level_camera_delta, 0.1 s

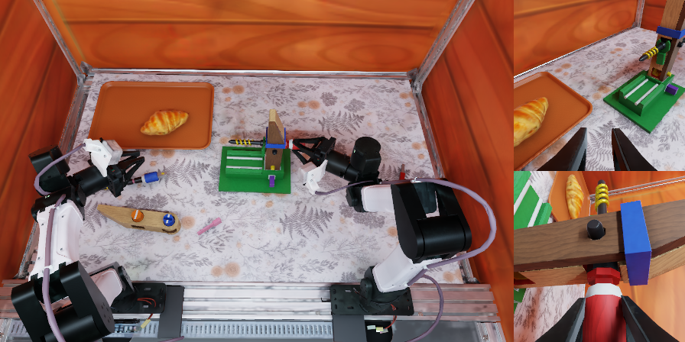R 127 798 507, -84 13 52, -2 -98 22, 26. L -263 746 434, 72 25 65, 67 0 -74, 16. Camera 957, 2 88 48, 100 -3 0

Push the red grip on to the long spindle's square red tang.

R488498502502496500474 L500500500500500500499
